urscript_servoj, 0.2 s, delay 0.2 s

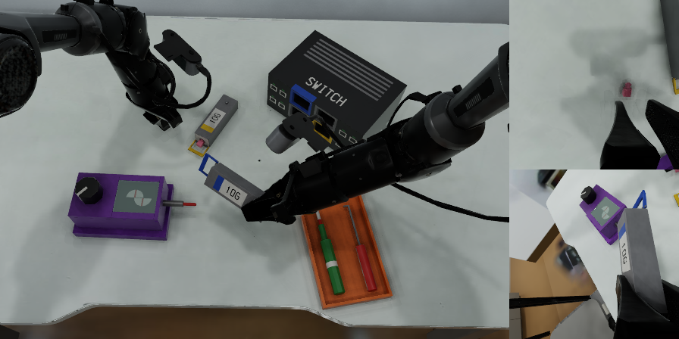R joints 23 129 -51 -83 -50 68, 263 -9 121, -4 80 -60, 66 -43 -61, 24. L joints -16 149 -105 -3 42 34, 468 151 39, 7 -8 -99, -75 -66 0, 28. Camera 1 0 707, 48 -1 -88, 0 -100 1
servoj([0.4086, 2.2583, -0.8859, -1.4444, -0.8683, 1.1917]) # right
rq_move(194) # right
servoj([-0.2875, 2.6082, -1.8379, -0.0519, 0.7359, 0.6002]) # left
rq_move(184) # left

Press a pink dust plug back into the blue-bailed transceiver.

servoj([0.3786, 2.2627, -0.8728, -1.4474, -0.8341, 1.2066]) # right
rq_move(255) # right
servoj([-0.2768, 2.6362, -1.8398, -0.0641, 0.7112, 0.6644]) # left
rq_move(189) # left
